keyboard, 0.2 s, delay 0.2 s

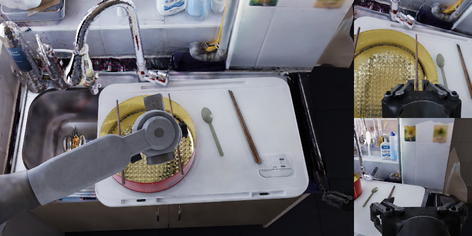R 395 936 346, -28 27 92, 95 -2 30, 102. L -6 985 461, 12 89 44, 97 -21 15, 18. Camera 1095, 0 89 46, 100 0 0

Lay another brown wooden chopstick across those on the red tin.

L> d47 r3 w16 q2 l1 x6
